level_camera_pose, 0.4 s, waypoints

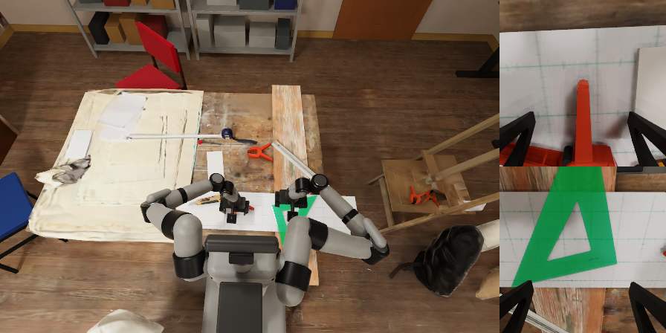R 185 1153 496, 0 100 -1, -100 0 5, 89. L -61 1276 511, 0 98 -18, -100 2 9, 89. Camera 1304, 1 86 52, 100 -1 0
R546788374500600499400500505089 L485819378500598482400502509089

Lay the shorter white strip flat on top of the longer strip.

L485810378501598482400502509090
